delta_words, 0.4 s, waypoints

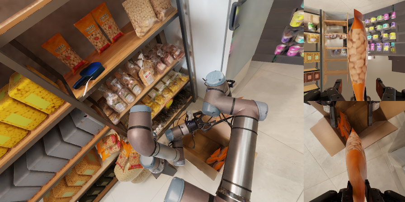R 223 760 410, 32 95 6, -25 2 97, 24. L 121 819 369, 95 1 30, -30 0 95, 64. Camera 1805, -28 78 56, 94 34 0

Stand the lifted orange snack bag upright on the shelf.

R right 0 tipaway 0 close 1 L right 94 up 1 away 37 cw 2 tipleft 5 close 1
